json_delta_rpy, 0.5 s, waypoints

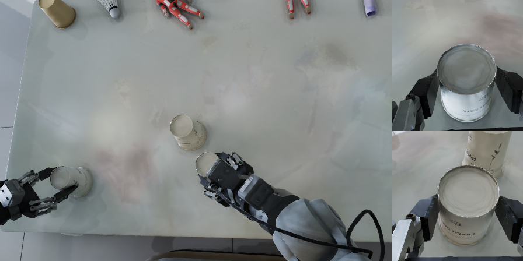R 285 -16 59, 44 64 -63, 83 -56 1, 57. L 248 325 58, 56 -54 -63, -70 -72 0, 57. Camera 146 -200 851, 26 26 -93, 7 -97 -25

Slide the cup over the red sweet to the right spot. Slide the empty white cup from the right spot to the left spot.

{"right": {"position": {"x": -3.5, "y": 139.1, "z": 0.1}, "rotation": {"roll": 0.4, "pitch": 0.5, "yaw": 11.9}, "grip": 0.54}, "left": {"position": {"x": -11.3, "y": 7.6, "z": -0.3}, "rotation": {"roll": 0.1, "pitch": 0.1, "yaw": 0.2}, "grip": 0.54}}
